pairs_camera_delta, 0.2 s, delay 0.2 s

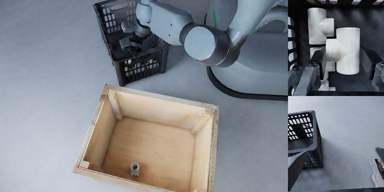R 78 -717 887, -79 41 45, -21 -88 43, 101. L -69 -187 989, -29 48 83, -34 -86 37, 46. Camera 862, -2 -46 -89

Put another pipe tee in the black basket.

L: position x=-5 y=+6 z=+16 rotation rx=+0.0 ry=-0.1 rz=-0.4 grip=-10
